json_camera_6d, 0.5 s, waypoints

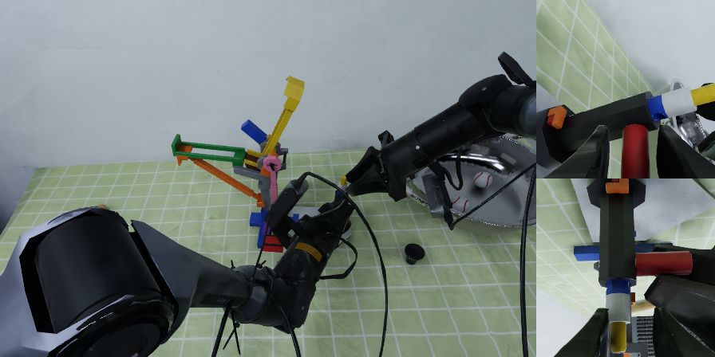R 150 10 570, -68 46 57, -12 70 -71, 21. L 120 53 585, 48 -46 75, 42 -63 -66, 25. Camera 547, -7 -71 -70
{"right": {"position": [0.150, 0.010, 0.570], "rotation": [0.721, 0.550, 0.421, -0.116, 0.696, -0.709], "gripper": 0.021}, "left": {"position": [0.120, 0.053, 0.585], "rotation": [-0.770, -0.629, 0.110, 0.419, -0.628, -0.656], "gripper": 0.025}}

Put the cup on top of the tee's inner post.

{"right": {"position": [0.157, 0.000, 0.569], "rotation": [0.721, 0.546, 0.426, -0.135, 0.713, -0.688], "gripper": 0.020}, "left": {"position": [0.120, 0.053, 0.585], "rotation": [-0.770, -0.629, 0.110, 0.419, -0.628, -0.656], "gripper": 0.026}}
